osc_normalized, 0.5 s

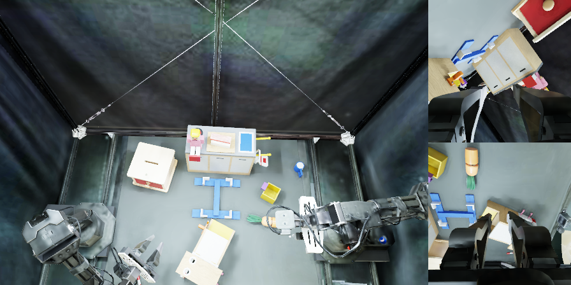R -35 -245 291, -1 25 -97, -100 -2 1, 19. L -51 188 137, 86 -42 -31, 52 64 58, 31. Camera -214 14 1245, 44 -1 -90, 2 -100 2

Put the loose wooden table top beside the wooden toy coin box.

[0.001, -0.002, 0.000, 0.000, 0.000, 0.000, 0.40, -0.128, -0.051, -0.059, 0.259, -0.385, -0.329, 0.09]
